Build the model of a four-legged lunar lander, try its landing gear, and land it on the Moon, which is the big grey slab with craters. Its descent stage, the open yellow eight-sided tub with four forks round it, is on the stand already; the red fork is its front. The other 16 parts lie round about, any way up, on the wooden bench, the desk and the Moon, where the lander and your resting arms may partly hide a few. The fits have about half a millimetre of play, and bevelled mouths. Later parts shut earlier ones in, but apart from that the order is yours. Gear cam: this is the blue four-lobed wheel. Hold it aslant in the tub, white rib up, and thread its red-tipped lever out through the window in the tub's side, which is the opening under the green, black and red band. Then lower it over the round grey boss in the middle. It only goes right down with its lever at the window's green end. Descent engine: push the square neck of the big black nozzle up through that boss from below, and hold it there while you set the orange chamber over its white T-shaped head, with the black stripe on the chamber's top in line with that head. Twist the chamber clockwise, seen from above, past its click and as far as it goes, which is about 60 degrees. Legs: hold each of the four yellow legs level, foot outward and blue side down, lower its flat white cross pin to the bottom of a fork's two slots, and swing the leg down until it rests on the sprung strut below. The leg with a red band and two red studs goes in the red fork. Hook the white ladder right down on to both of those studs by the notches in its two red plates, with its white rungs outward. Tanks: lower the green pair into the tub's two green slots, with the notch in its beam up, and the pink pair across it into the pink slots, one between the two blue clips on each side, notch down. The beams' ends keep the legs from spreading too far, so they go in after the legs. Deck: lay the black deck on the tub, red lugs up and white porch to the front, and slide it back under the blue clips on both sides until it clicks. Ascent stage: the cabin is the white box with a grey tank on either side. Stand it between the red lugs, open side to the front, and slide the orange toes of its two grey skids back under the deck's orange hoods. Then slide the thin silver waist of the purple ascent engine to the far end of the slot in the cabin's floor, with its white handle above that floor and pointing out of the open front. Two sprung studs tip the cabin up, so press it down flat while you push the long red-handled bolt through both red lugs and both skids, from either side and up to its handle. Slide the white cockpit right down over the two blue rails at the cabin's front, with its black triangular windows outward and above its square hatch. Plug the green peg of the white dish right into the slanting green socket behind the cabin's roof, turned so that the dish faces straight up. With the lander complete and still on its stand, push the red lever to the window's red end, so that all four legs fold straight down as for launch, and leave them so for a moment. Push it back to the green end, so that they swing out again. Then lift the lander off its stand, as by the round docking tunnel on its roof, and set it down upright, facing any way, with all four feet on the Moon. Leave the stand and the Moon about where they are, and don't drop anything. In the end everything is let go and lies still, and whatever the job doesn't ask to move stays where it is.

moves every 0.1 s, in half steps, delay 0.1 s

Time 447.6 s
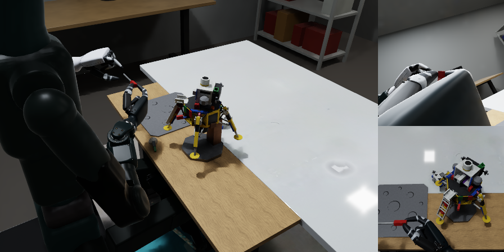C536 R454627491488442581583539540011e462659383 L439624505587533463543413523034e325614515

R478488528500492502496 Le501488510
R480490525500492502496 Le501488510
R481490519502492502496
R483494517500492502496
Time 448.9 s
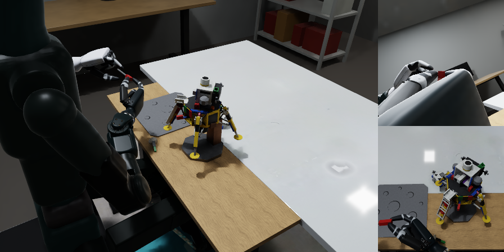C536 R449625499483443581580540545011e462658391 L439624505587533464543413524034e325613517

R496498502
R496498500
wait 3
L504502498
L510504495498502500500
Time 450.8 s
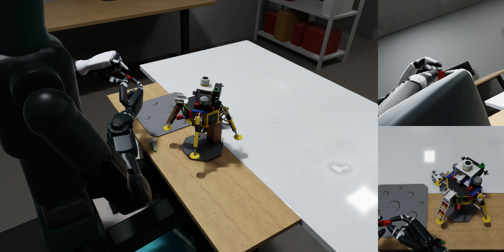C536 R449625499482443581579540546011e462658391 L445625503587531461542412524034e331619517

L502504498
L502504498
L500506498
L500504500
L500502500500500500462
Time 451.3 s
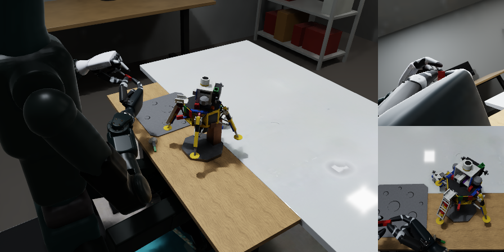C536 R449625499482443581579540546011e462658391 L445626502587531461542412524034e331620517

L500502500500500500462
L500500500500500500493
L500500502500498500495
L500498502500498498495
L500498502500500498495
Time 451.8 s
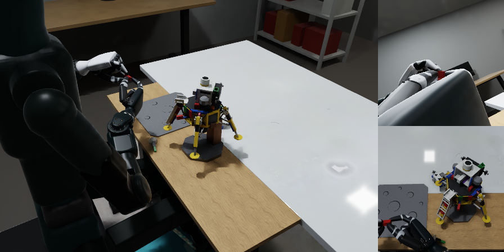C536 R449625499482443580579540546011e462658391 L445626502587531461542413524011e331620517

hold
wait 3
R500500500500500500537
R498500500500498500537
R498500500500498500520
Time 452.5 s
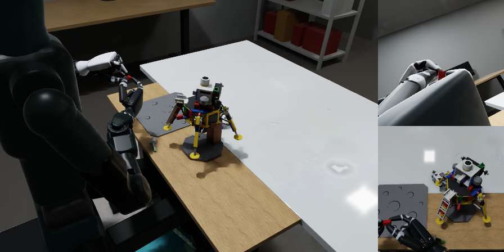C536 R448625499482443580579540546024e462658391 L445627502587531461542413524011e331620517

R502498500500500500506
R507510482
R511522465
R527496466500500498500
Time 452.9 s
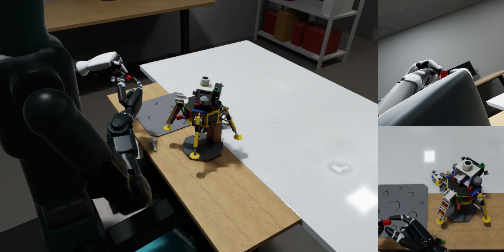C536 R448625498481443580578540547034e463658390 L445627503587531461542413524011e331620517

R540466477498498496500
R537454487500498494500
R529426494501492486500 L521476512503498486495
R524404498499488484500e602436528 L542452523504496472495
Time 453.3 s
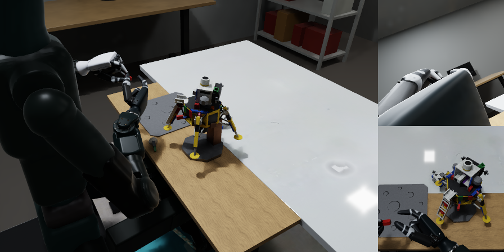C536 R454620494479444580578540548034e470655387 L446626503587530461541412524011e332621517

R515376493502484472500e625410539 L552436528507494464495
R503372490501482462500 L552430528507496462495
R493386487499482458500 L550428524505496462495
R485404487497484458500e622348533 L549426522505496462495
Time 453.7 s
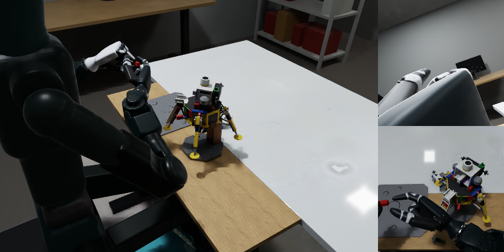C536 R454601493461451578576531557034e489640393 L455614508593511465519404522011e342629518

R489424489495488456500e613332524 L545424517505498460495
R497428492498490452500 L543422515505498460495
R508440499499494456500 L539424511505500464495
R516456505497496458500 L536424507504500466495
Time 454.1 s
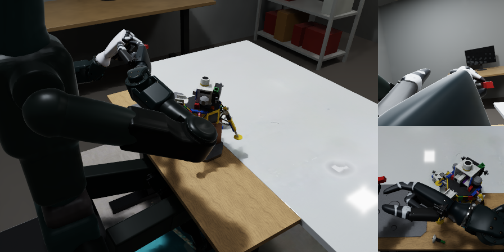C536 R451589491443467576576515563034e506614398 L463600512593488467494402519011e355636519

R514474505496498470500e532386498 L526446504504500476495
R541480519496502470500e525394490 L514474499501500488495
R562482533497504466500 L504492500
R560480528500506474500
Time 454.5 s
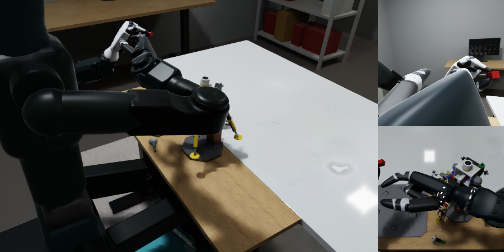C536 R454587493435484575575502566034e513594397 L467592512591475466480403517011e365638519

R555490522501506480500e509434489
R551502520501502482500e507438488
R555498520501504482500
R547490516503504486500
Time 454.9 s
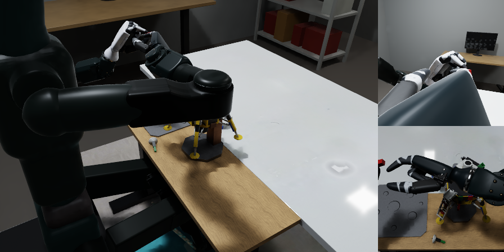C536 R464587498435494576576493564034e514583396 L467592512591475466480404517011e365639519

R535500511501502490500
R527502508501502492500e500462498
R521502510500502494500e498458504 Le497492508
R517490511503502492500 Le497492508
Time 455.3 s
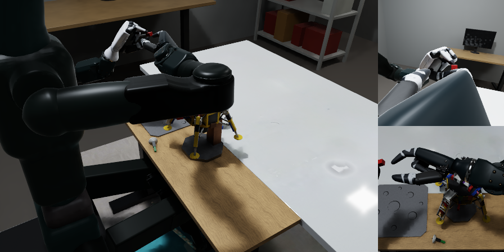C536 R469590500435498576576489564034e514579395 L467592512591475467480404517011e365639519

R515488513502502494500
R511498511500500494500
R509502511
R507502511502500496500e495482510
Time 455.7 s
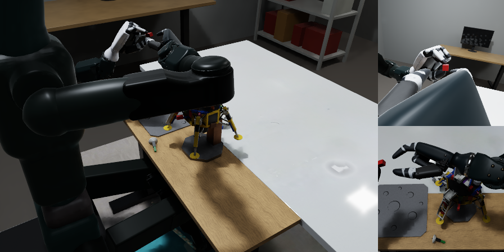C536 R473589502436500577576486563034e514575396 L467592512591475466480403517011e365638520

R502502506e495482508
R500492506
R500488504
R500492502
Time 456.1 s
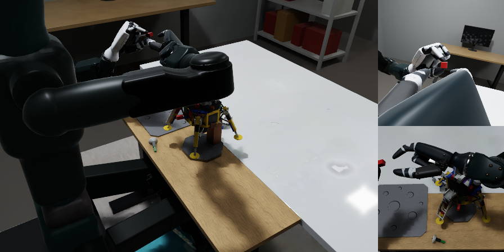C536 R473590503436502577576484563034e514573397 L467592512591475466480403517011e365638520

R498494502
R500494502
R500496502
hold
hold
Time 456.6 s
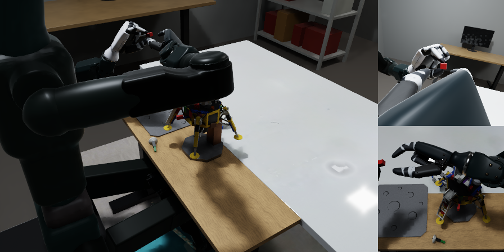C536 R473589503436501577576484563034e513573397 L467592512591475466480404517011e365638520

hold
R498498506
R495498510502500498500
R491500513
R491502513502498498500
R491502513
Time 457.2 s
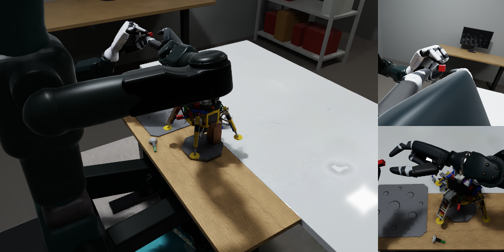C536 R472589505436500577576483563034e513573399 L467592512591475466480404517011e365638520

R489502511
R487502511502498498500
R489502513
R489502513e493490518
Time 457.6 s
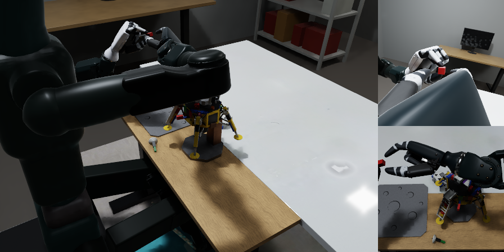C536 R471589507436500577576482563034e512574401 L467592512591475466480404517011e365638520

R487502511e493488518
R487500511
R491500507
R496502502
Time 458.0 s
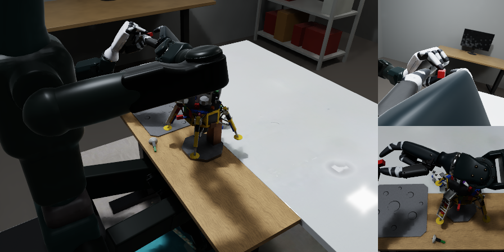C536 R469589509436499576575481563034e511573404 L467592512591475466480404517011e365638520

hold
hold
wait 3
R502502500498500498462
R502500500500500498462
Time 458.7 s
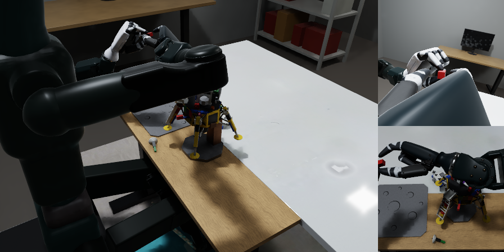C536 R469589509436500576575481563024e511573404 L467592512591475466480404517011e365638520

R500500500500500500492
hold
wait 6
L500502500500500500529
L500500500500500500529
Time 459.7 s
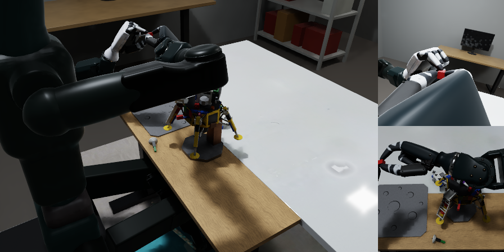C536 R469589509436500577575481563011e511572404 L467592512591475466480404517012e365638520

L500500500500500500515
L500500500500500500505
L483504509
L467508518
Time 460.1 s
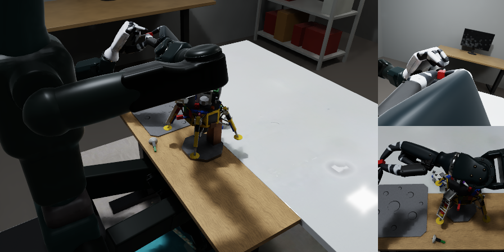C536 R469589509436500577575481563011e511572404 L466591512591475466480404517026e364638520

L454524501498502504500
L447538480493502508500
L464530477493502508500
R498520478501498508496 L472528470493502508500
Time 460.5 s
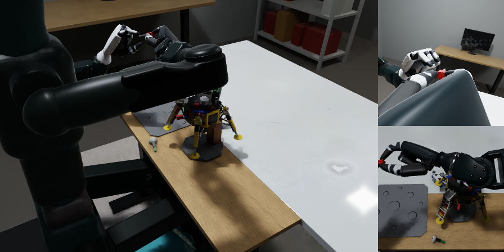C536 R469589509436500577575481563011e511573404 L458595512591476466482404520026e356637518

R495538454505496516496 L471528456491504507500
R498552440504496522496 L468536445489504507500
R507542458501500516496 L479528462491502507500
R509534455505502516496 L483528463487502507500
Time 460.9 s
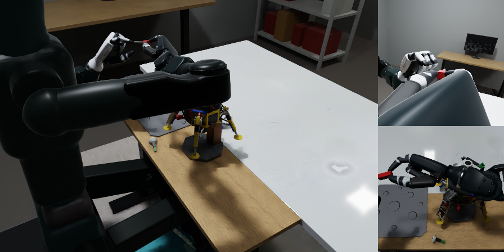C536 R467595502434492574575486565011e513580399 L453600504591477465485404525026e349639512

R504530440510502521496 L479532454485502507500e472526442
R505540430510502525496 L476538444481502509500e465528427
R508536452505502516496 L483526463485500507500
R512528449505506516496 L500530468485502507500
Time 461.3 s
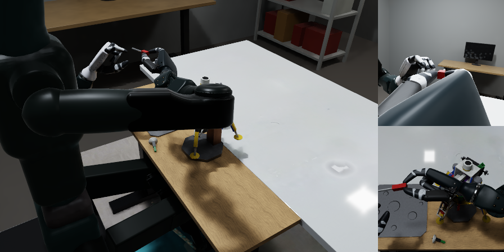C536 R467600492435480574576491564011e515590391 L449605496591478466490406534026e344642503

R509520434511508517496 L512540467481502509500
R510526425512510521496e490584419 L517548461477502508500
R512526449507508517496e489570437 L512532473486500505500
R518528447505512516496 L526532480488502505500
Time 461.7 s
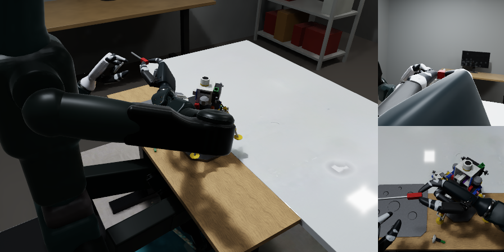C536 R467603481440469574579493561011e514601380 L450611489592477467494411545026e344646495

R521522435509516513496 L540540479487504507500
R522520423511518515496 L550546474485504507500
R518520447505512512496e477552434 L534528480490502503500
R520522447503514510496e471550432 L515510489
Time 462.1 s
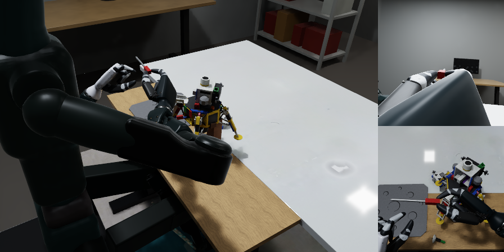C536 R471606470450459576585495553011e511610369 L457619486592478468498415553026e348650490

R525524436505522508496 L504502496
R532530426505526508496 L504500498
R522524451502516506496
R527524454500518506496e466528439
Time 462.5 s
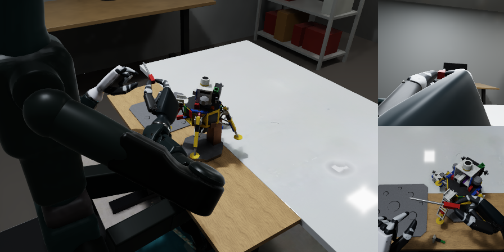C536 R475609459461454580591496542011e506618356 L458619485592478467499415553026e350651489

R534520444502524502496e457532429
R535534436498528504496
R539542439494528504496
R543538439492528501496
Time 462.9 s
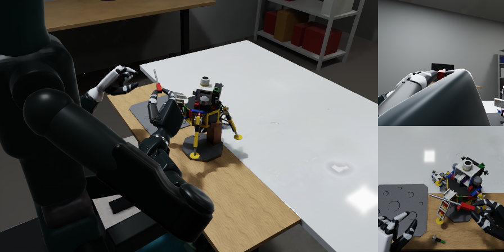C536 R481612450474452584596495528011e499622345 L458619485592478467499415553026e350652489

R540534445492528499496e449518432
R540536447492526499496e443520434
R538550445488526503496
R536552447486524503496
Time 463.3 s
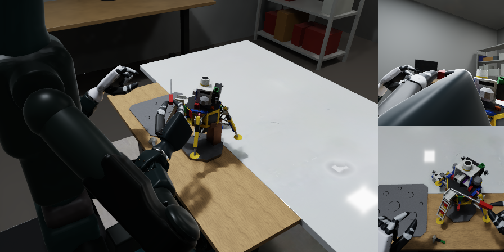C536 R489617440489455589599495510011e491624334 L458619485592478468499415553026e350652489

R538540451488524501496e455506453
R533532458490520499496e453510458
R521536465492514503496
R516534473492510503496
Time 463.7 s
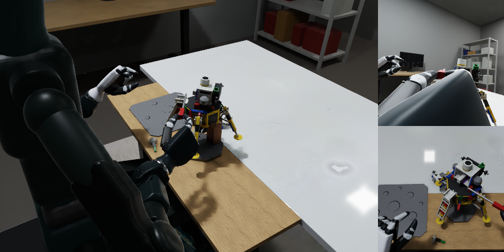C536 R496624431503462592600495494011e484625326 L458619485592478468499415553026e350652489

R516520477494508502496
R513512481496508500496e469510480
R509508487498506500496e465516483
R502520494
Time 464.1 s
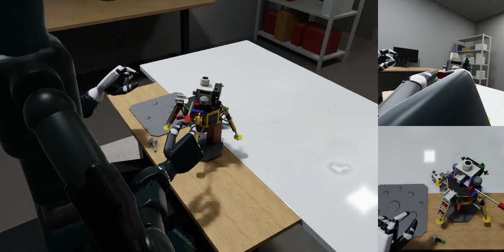C536 R499625428507464593599494490011e481625323 L458619485592478468499415553026e350652489

R500522502498502504496
R504514504
R506512504500502500496e482522503
R506512504e480522503
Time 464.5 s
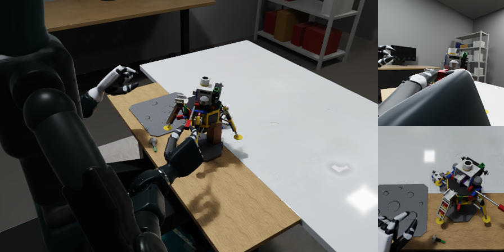C536 R500628428509465593599495488011e478628323 L458619485592478468499415553026e350652489

R498512502
R496508502
hold
hold
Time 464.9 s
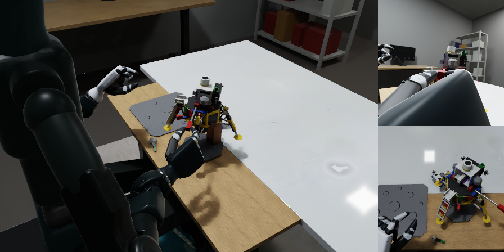C536 R501630428510465593599495488011e476630323 L458619485592478468499415553026e351651490

hold
L529472512503514508476
L561446523505528516476
L565422517513534515493
L560422500517534513505
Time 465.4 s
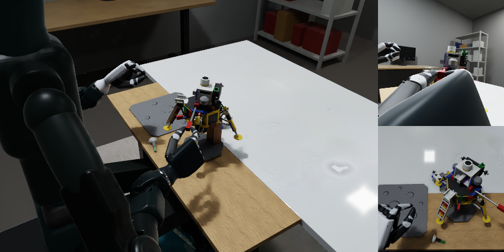C536 R501630429510465593599495488011e476630323 L466616488590488457514417554004e356649500

L553432488519532515505
L550442480521530518505
L544450475521528518505
L540456473521526520505
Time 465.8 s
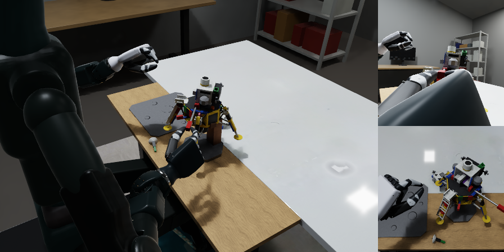C536 R501630429510465593599495488011e476630323 L477606485578506438537416540004e371639519

L538466471522524522505
L536470471525524520505
L536476473527522520505
L538480475526518522505
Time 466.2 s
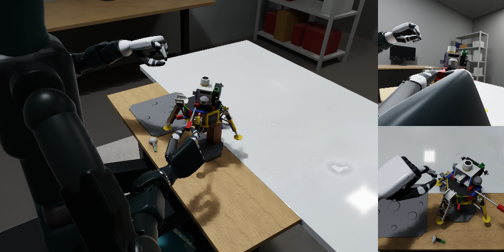C536 R501630429510465593599495488011e476630323 L484602479564528428557420520004e386627531

L538484475526516522505
L540486477528516522505
L542488479528514522505
L544488477530512522505e590430501
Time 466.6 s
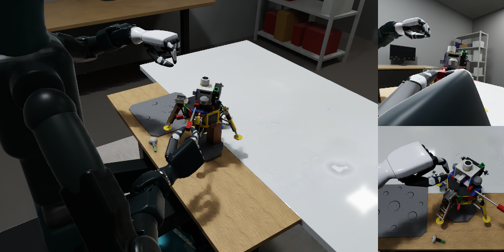C536 R501630429510465593599495488011e476630323 L491602475548552430573431499003e401613536

L546492475531510520505e593432491
L548492471529510518505
L548496475533508518505
L548496477535506519505
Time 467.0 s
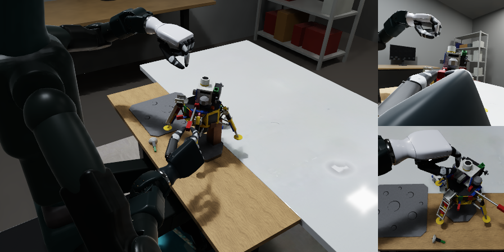C536 R501630429510465593599495488011e476630323 L500604472534573441583447482003e418600535

L549496482535504517505
L551496484535502515505
L549494488537500511505
L545492489535498509505
